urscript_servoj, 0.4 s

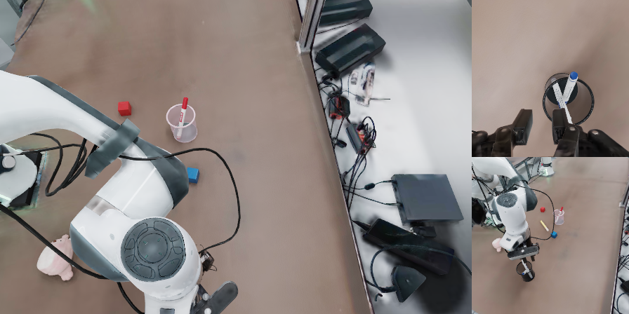R joints -11 26 -23 -102 8 126 15, 549 -347 157, -3 -4 -100, -77 -64 5, 24. Camera 648 -402 863, 3 45 -89, 100 -7 0
servoj([-0.1988, 0.4613, -0.3942, -1.7763, 0.1451, 2.1921, 0.2566])
rq_move(159)

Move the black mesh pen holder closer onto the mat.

servoj([-0.2146, 0.5509, -0.3752, -1.7930, 0.1834, 2.2926, 0.2437])
rq_move(160)
